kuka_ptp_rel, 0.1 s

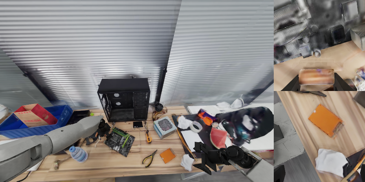R joints 39 -57 -6 126 -7 -36 47, 310 -285 217, 20 45 -87, 90 -43 -1, 89. L joints 49 49 -88 -72 -29 -14 53, 537 338 24, -1 0 -100, -70 72 1, 38. Torso joints -193. Base. Camera 154 60 886, 74 0 -67, 0 -100 0

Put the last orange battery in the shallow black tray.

L: PTP_REL {A1 0.46, A2 1.43, A3 0.71, A4 -1.66, A5 1.22, A6 0.81, A7 1.15}
L: GRIP(33.3)
